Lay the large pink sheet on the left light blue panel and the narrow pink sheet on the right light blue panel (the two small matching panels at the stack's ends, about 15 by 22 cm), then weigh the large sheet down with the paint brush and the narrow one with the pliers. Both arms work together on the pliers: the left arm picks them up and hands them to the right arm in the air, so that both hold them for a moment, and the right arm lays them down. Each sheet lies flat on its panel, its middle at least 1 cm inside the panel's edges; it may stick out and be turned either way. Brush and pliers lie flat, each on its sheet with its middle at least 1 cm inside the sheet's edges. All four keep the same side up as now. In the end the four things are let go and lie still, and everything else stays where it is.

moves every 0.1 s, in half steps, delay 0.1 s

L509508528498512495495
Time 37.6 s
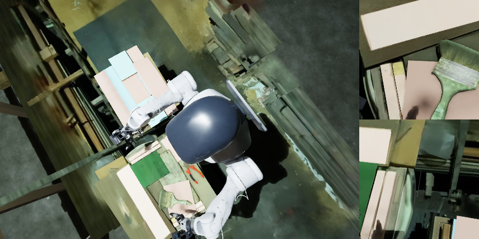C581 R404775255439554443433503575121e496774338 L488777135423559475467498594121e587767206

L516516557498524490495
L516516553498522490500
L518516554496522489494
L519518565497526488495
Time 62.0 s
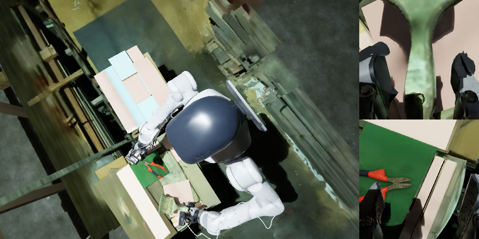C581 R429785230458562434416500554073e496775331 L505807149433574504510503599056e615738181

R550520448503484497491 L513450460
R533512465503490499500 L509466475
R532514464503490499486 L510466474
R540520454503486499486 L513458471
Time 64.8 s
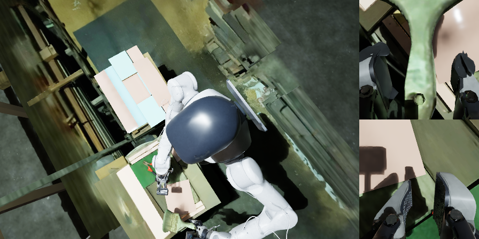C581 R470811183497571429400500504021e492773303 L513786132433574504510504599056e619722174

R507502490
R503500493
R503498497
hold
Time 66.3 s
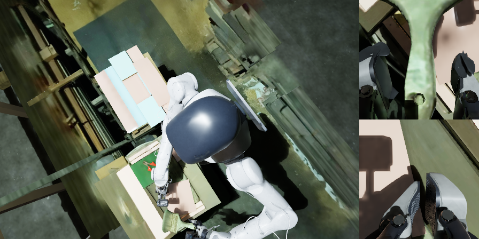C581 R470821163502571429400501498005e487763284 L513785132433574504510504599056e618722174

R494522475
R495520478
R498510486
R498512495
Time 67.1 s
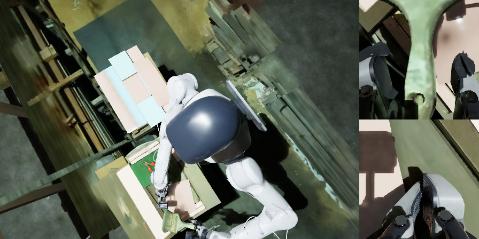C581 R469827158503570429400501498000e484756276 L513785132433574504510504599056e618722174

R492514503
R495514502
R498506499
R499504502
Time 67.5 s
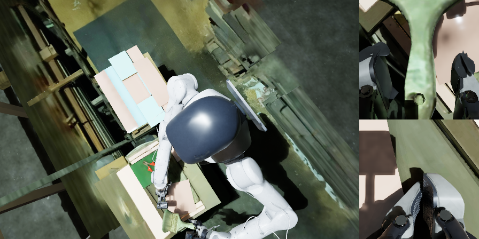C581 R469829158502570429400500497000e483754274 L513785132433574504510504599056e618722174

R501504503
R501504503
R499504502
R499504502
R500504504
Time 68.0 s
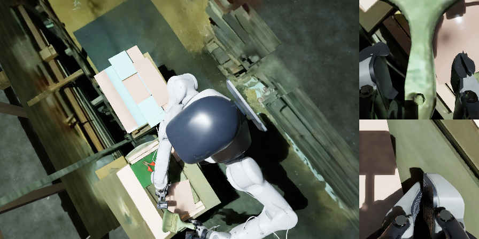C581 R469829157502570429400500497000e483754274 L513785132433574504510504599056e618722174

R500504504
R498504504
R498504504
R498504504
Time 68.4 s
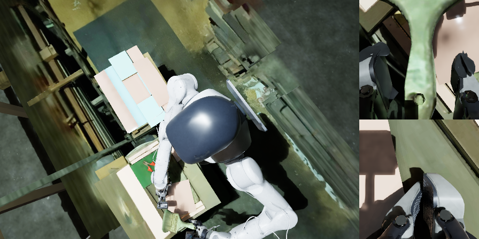C581 R469829158502570429400500497000e483754274 L513785132433574504510504599056e618722174

R498504504
R498504504
R497506503
R497510503
R498508504
R500508504
R499508506
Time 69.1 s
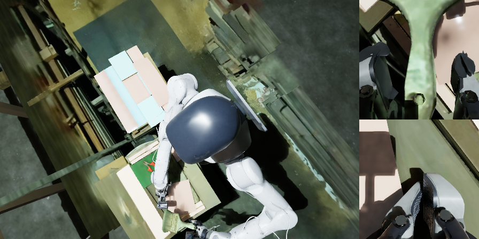C581 R469829157502570428400500497000e483754274 L513785132433574504510504599055e618722174

R499508506
R499508506
R499508506
R499508506
R499508506
R500508504
R500508504
R500508504
R499508506
R499508506
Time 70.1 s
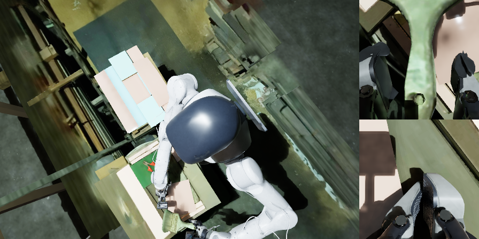C581 R469829157502570428400500497000e483754274 L513785132433574504510504599055e618722174

R507504510
R511498514
R519498515
R522498514
R525496513
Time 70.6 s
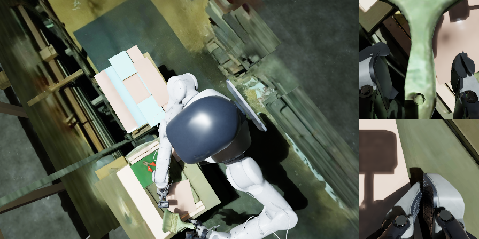C581 R471829160502571429400500498000e484758278 L513785132433574504510504599055e618722174

R525496513
R525496513
R525496513e493514521
R516496507e490506513
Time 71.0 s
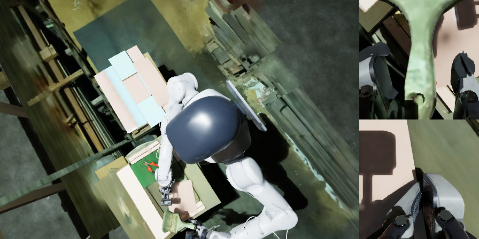C581 R475828163502571429400501498000e485762283 L513785132433574504510504599055e618722174

R508498501
R500474500501496503514
R500450500501494503505
R513430506496484509506
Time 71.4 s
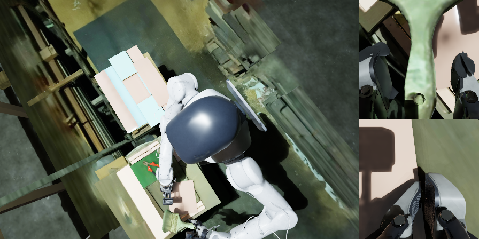C581 R477827165503572431400500496005e483763286 L513785132433574504510504599055e618722174

R527428519493474516500
R535446524493470521508
R538458523494468524505
R538474519494470524500
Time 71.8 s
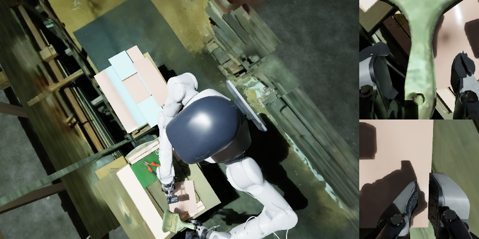C581 R482816170506571430403487478011e479765292 L513785132433574504510504599055e618722174

R535488515493472525500
R536494514493472525500
R536494512493470525500
R536494512493470525500
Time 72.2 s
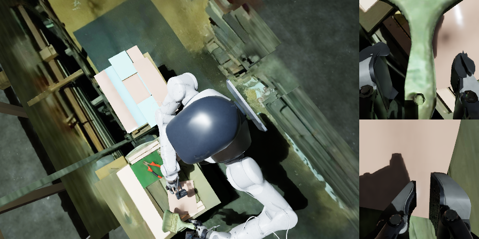C581 R489815174508571430414469459012e475766297 L513785132433574504510504599055e618722174

R536496514493472525500
R537496514494472524500
R537496514494470524500
R536494512493470525505
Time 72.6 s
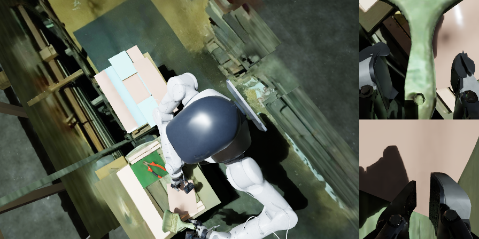C581 R497816178509570430431453444012e472765299 L513785132433574504510504599055e618722174

R536496514493470525505
R538496513493470525500
R537498514493472525500
R539496515494472524500
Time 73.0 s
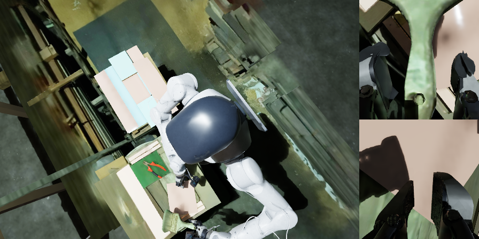C581 R504817182511570429454440434017e469764300 L513785132433574504510504599055e618722174

R539498515494470524500
R537496514493470525500
R537498516495470526500
R537496514495472522500
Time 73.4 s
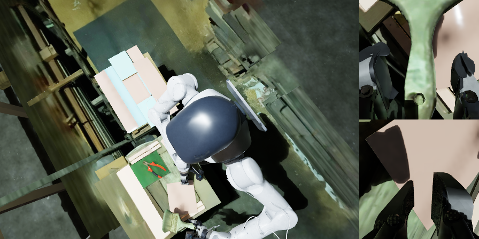C581 R511818186512570429480432430017e466762299 L513785132433574504510504599055e618722174

R531496509494476517500
R525496507496482514500
R517494501499490508500
R518490499497490507500
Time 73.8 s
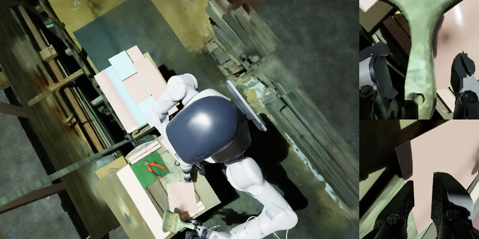C581 R516820189513570430499429429017e464760298 L513785132433574504510504599055e618722174

R518490499497488507500
R519494502497488507500
R517492501497488507500
R519492502497488507500
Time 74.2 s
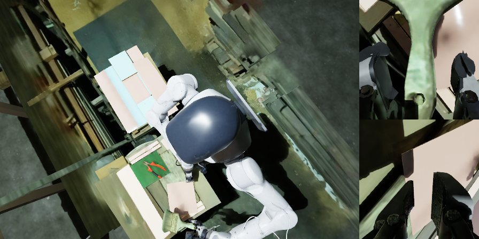C581 R518820190514570430508429430017e464760297 L513785132433574504510504599055e618722174

R518492499497490507500
R513492499498494504500
R508490497
R504492495
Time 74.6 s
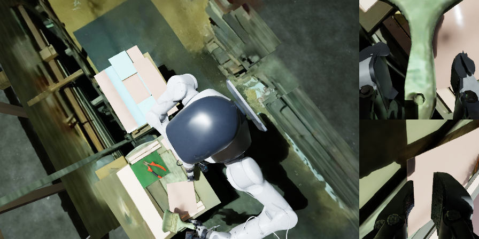C581 R520820191514570430514429431017e463759296 L513785132433574504510504599055e618722174

R504492495
R504492495
R504492495
R504492495
R504492495
R506494496
R503496497
hold
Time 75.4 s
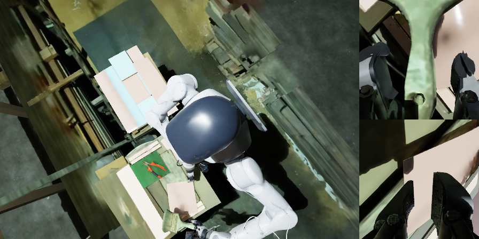C581 R520819191514570430514428432017e463759296 L513785132433574504510504599055e618722174

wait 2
R501518503
R503538508
R501546512
R504540511
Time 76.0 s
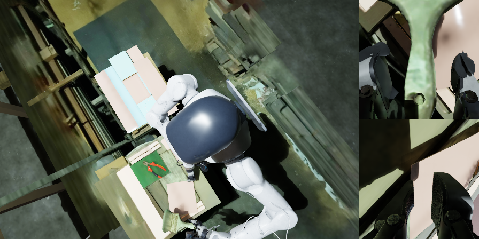C581 R520823191514569430514428432017e464759296 L513785132433574504510504599055e618722174

R503528503
R505520498
R505508489
R505504485
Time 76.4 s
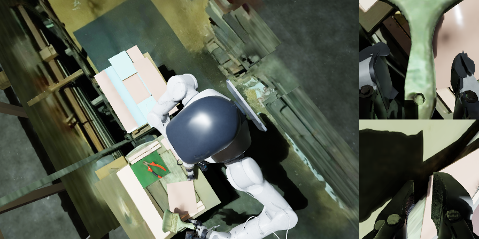C581 R520828191514570430514428432017e466760295 L513785132433574504510504599055e618722174

R505502485
R502500486
R503500488
R503500488
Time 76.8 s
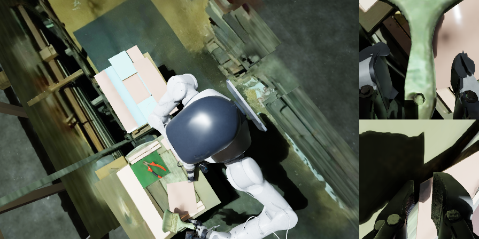C581 R521828188514570430514428432017e467760293 L513785132433574504510504599055e618722174

R503500488
R501500487
R501500492
hold
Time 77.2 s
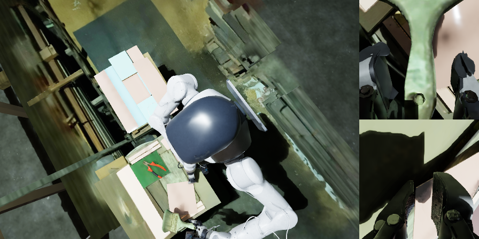C581 R522828186515570430514428432017e469760291 L513785132433574504510504599055e618722174

hold
hold
R498502499500500500483
R498502499500500500483
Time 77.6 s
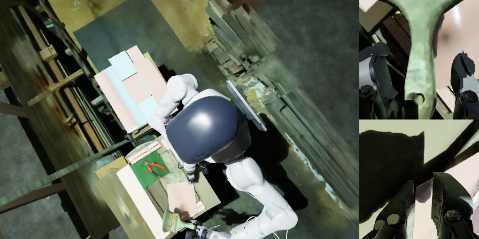C581 R522828185515570430514428432017e469760291 L513785132433574504510504599055e618722174

R499502502500500500485
R499500502500500500485
R499500502500500500486
hold
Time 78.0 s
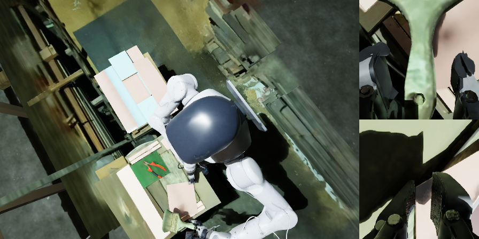C581 R522828185515570430514428432015e469760291 L513785132433574504510504599055e618722174

R497504501
R497504501
R499502502
R498502504
R499502502
R499504502
R497504503
R497504503
R499504502
R499504502
R499504502
R497504501
R497490503490500498490
R496476505480500496490
R494468513480498496488
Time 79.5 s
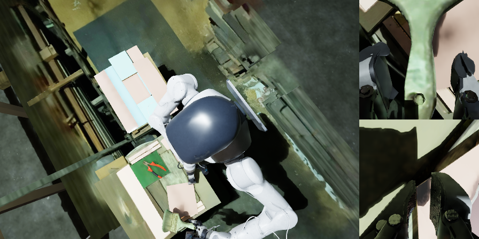C581 R522826185515565426513424436013e468760293 L513785132433574504510504599055e618722174

R496460514480498496490
R493446515479500497491
R490440517482500496492
R487430520486500496494
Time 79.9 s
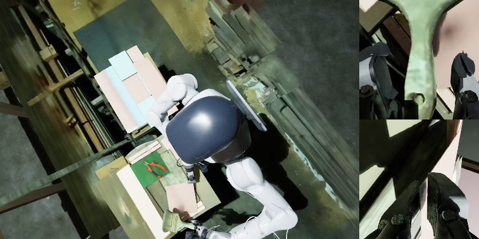C581 R521816187518553417511415448007e462760299 L513785132433574504510504599055e618722174

R484424521489500500495
R480418524494500499500
R479418528
R485446515
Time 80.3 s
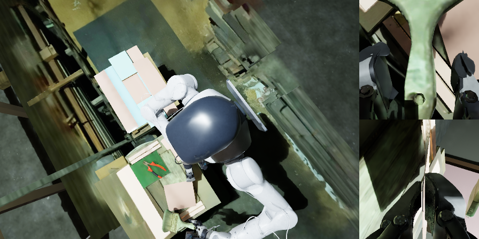C581 R518801192518548414510412453003e456757305 L513785132433574504510504599055e618722174

R495478502
R496498498
R498498499
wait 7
R478496521
R459494543500498500498
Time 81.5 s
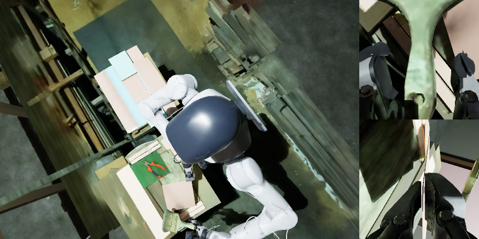C581 R516796194518547414510412454003e453755308 L513785132433574504510504599055e618722174

R450496554502496501499
R467498540
R465496539499496502498
R461496548
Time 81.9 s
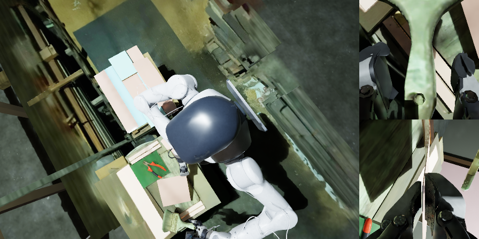C581 R508795203520547414511412454003e446750318 L513785132433574504510504599055e618722174

R449498556502496501498
R467498540
R463498538
R461496548502496501498
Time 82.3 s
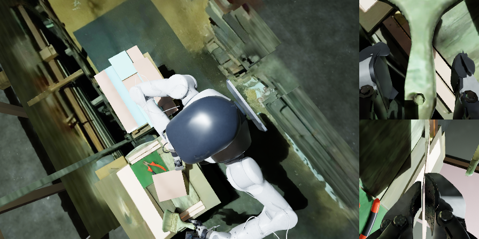C581 R499794212522548415512412454003e442743329 L513785132433574504510504599055e618722174

R451498557
R465496539502498501498
R465498539502496501498
R459496547
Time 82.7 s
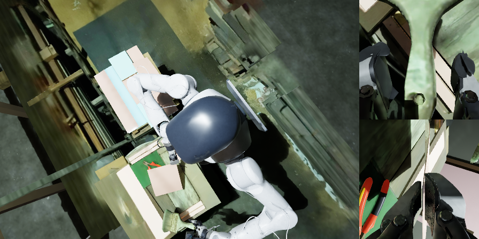C581 R491793221524549416513413453003e440736340 L513785132433574504510504599055e618722174

R447498555502498501499
R467498540
R465498539502498501499
R462496551
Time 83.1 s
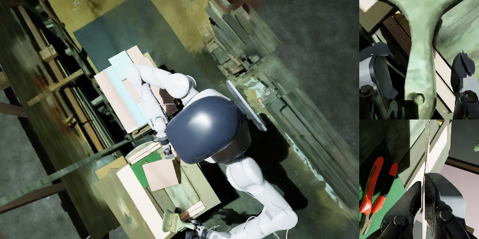C581 R483792230526549417514413453003e441729351 L513785132433574504510504599055e618722174

R450498559502498501499e525466566
R467498540
R472498542
R473496556502500501499
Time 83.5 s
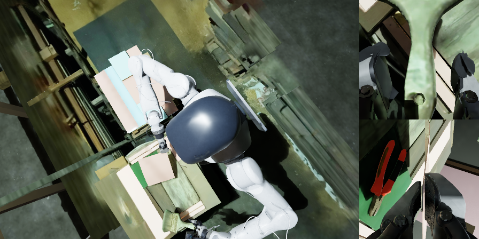C581 R476791240528549417516413453003e445723362 L513785132433574504510504599055e618722174

R466500566
R479498541504502502499
R487500544
R489494559503502499499
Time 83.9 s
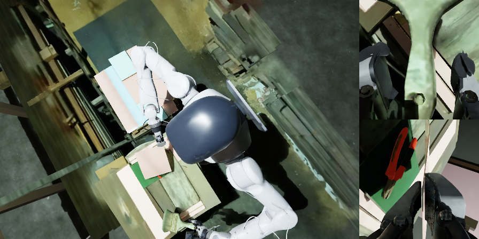C581 R471790251527551418516414452003e451717371 L513785132433574504510504599055e618722174

R483500573506506501499
R490500546
R499500548504504500499
R503498563504504500499
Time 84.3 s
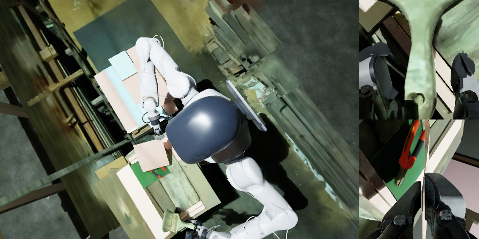C581 R468790262524553419516415449003e458711379 L513785132433574504510504599055e618722174

R502500575505508498499
R503500552505506498499
R502502554504506500499
R504498565504506500499
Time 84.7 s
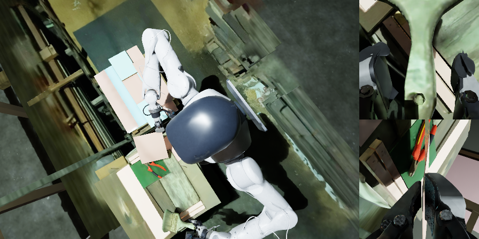C581 R468789274520555419514417447003e468704386 L513785132433574504510504599055e618722174

R505502577507508499499
R505502553504506500499e533458510
R504502554504506500499e529456504
R505500568506506501499
